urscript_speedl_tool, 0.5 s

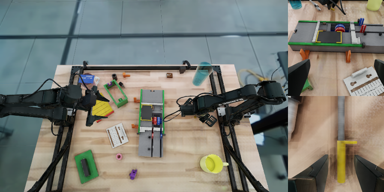R 311 922 304, 19 97 18, 70 0 -71, 31. L -187 742 272, 85 53 1, 1 0 -100, 80. Camera 937, -1 91 42, 100 1 0

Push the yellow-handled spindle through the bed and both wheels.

speedl(in_tool([-0.001, -0.001, 0.002, 0.02, 0.00, 0.00]), a=5) # right
rq_move(255) # right
speedl(in_tool([0.000, 0.000, 0.000, 0.00, 0.00, 0.00]), a=5) # left
rq_move(0) # left
